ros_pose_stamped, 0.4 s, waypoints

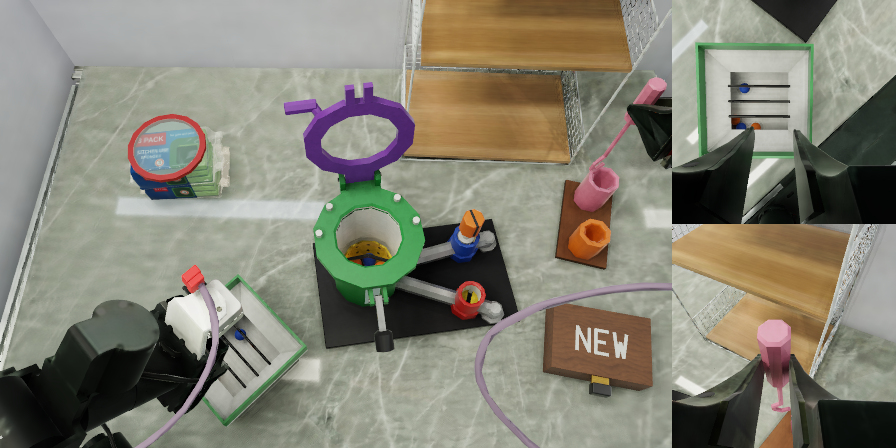R 458 -356 286, 89 44 -7, 44 -90 -1, 20. L 143 170 204, 51 -49 -71, -68 -73 0, 30. Camera 6 -4 869, 43 5 -90, 5 -100 -3
right_pose: {position: {x: 0.4576, y: -0.3559, z: 0.2865}, orientation: {x: -0.714, y: -0.165, z: -0.661, w: 0.159}}
right_gripper: {position: 0.0198}
left_pose: {position: {x: 0.1434, y: 0.1697, z: 0.2038}, orientation: {x: 0.859, y: -0.339, z: 0.356, w: 0.143}}
left_gripper: {position: 0.0304}

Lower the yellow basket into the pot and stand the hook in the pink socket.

right_pose: {position: {x: 0.4704, y: -0.3892, z: 0.2726}, orientation: {x: -0.716, y: -0.125, z: -0.677, w: 0.120}}
right_gripper: {position: 0.0002}
left_pose: {position: {x: 0.1436, y: 0.1701, z: 0.2041}, orientation: {x: 0.859, y: -0.341, z: 0.354, w: 0.143}}
left_gripper: {position: 0.0303}
